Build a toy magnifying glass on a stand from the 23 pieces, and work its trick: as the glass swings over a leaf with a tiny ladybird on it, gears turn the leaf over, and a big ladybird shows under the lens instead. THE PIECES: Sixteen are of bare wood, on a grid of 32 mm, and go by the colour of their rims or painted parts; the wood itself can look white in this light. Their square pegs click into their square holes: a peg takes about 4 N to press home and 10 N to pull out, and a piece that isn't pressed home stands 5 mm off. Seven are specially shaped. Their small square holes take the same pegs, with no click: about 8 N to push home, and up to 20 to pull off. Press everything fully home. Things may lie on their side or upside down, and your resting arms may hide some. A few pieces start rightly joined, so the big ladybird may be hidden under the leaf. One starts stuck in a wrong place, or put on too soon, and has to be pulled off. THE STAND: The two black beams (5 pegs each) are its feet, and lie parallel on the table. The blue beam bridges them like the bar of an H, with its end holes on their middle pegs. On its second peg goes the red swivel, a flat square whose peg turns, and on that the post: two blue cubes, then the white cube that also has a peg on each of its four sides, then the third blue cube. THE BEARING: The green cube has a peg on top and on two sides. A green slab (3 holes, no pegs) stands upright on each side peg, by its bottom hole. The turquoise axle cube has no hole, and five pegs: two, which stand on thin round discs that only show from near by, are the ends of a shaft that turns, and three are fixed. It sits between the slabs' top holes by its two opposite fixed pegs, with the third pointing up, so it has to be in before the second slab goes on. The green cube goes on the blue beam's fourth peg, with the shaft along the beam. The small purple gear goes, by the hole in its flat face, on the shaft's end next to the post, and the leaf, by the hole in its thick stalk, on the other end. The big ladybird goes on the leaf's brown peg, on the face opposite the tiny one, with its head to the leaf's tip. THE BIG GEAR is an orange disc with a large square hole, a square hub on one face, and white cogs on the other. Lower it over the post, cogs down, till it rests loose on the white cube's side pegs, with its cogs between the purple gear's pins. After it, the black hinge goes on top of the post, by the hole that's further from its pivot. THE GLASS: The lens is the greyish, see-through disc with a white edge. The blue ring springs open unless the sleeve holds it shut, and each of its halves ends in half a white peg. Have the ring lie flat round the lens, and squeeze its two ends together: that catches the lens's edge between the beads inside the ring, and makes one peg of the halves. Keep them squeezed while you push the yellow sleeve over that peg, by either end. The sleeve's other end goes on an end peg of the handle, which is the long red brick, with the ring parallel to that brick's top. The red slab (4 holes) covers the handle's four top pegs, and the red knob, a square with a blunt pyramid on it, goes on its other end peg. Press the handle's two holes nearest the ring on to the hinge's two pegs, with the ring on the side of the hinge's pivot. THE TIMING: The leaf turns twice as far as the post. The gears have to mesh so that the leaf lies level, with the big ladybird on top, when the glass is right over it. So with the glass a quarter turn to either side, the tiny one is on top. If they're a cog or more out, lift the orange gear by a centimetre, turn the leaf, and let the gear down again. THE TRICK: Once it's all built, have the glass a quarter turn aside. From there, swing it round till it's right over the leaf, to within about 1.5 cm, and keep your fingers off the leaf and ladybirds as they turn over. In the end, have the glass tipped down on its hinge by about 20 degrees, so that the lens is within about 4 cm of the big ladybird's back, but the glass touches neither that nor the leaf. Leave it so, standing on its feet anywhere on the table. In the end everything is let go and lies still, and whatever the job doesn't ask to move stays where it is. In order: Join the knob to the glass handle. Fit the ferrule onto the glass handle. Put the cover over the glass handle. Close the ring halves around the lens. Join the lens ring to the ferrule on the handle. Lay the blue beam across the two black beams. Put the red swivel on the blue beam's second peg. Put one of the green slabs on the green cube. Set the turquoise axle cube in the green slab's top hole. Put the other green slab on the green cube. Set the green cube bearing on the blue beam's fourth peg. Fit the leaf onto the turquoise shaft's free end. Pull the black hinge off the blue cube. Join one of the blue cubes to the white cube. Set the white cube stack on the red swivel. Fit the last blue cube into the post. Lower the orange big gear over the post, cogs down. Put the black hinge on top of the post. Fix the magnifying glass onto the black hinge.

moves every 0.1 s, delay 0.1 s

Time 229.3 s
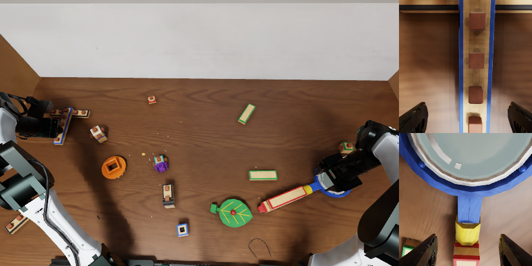C561 R596675298478597493536502407048 L359679352500592539600501496062

L504516502
L501510502
L500506502
L500508502
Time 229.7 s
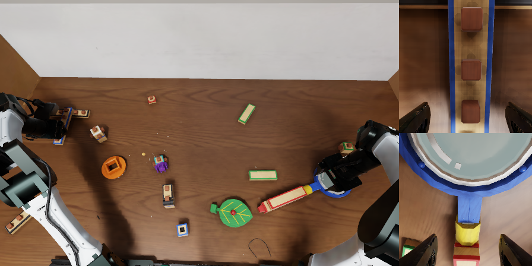C561 R596675298478597493536502407048 L360684354502593538600500496059

L501506502
L501506501
L501507502
L501507502
